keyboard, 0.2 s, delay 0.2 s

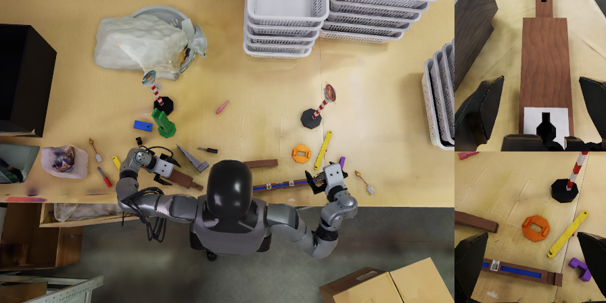R 303 1147 194, -28 59 76, 95 3 32, 82. L -200 1315 200, 63 72 -28, -42 1 -91, 68. Camera 1340, 0 98 22, 100 0 0

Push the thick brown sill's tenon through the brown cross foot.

L> x1
